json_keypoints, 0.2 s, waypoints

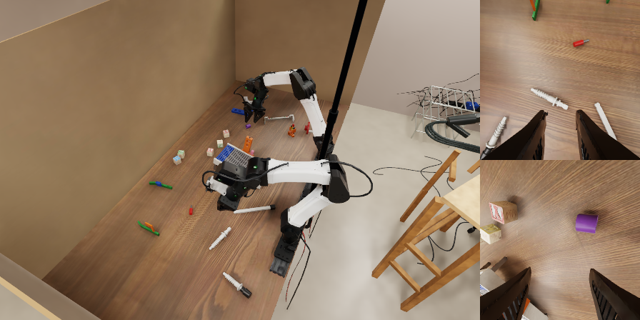R 435 -311 80, 16 38 -91, -50 -77 -41, 61. L 260 330 199, 49 10 -87, 18 -98 -1, 29. Camera -65 832 1046, 31 -62 -72, -90 -44 0
{"right": {"points": [415.2, -356.7, 188.9, 454.8, -280.1, 96.1, 414.8, -342.1, 63.1]}, "left": {"points": [201.8, 318.0, 303.4, 264.8, 306.0, 199.1, 256.1, 354.2, 199.7]}}

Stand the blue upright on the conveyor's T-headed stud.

{"right": {"points": [433.5, -380.0, 197.0, 475.6, -313.6, 97.7, 450.4, -386.2, 71.6]}, "left": {"points": [201.1, 319.2, 306.6, 263.3, 305.7, 201.9, 255.3, 354.3, 202.5]}}
